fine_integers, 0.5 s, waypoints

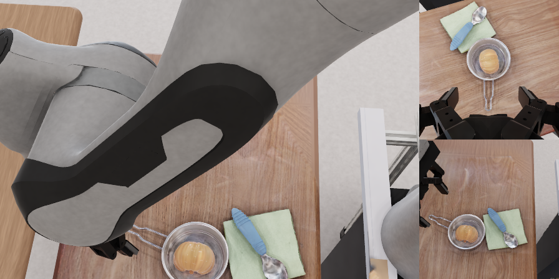R 419 29 116, -34 11 -93, 30 95 0, 85. Camera 317 245 792, 3 -45 -89, -100 -7 0
41909,2873,11601,-4197,-27487,-773,8465

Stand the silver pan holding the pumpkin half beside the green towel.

41800,2831,11928,-4297,-27669,-753,8500
